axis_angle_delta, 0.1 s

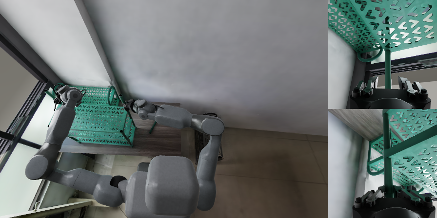R 538 281 507, 50 62 -61, -78 63 -1, 18. L 513 698 577, 31 72 -62, -92 40 0, 46. Camera 25 -3 1383, 48 0 -88, 4 -100 2

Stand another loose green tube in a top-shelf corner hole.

right position: -0.1 -0.1 0.1; gripper: 4.2
left position: 0.0 0.0 0.0; rotation: -0.50 0.86 -0.10 0.1; gripper: 4.6
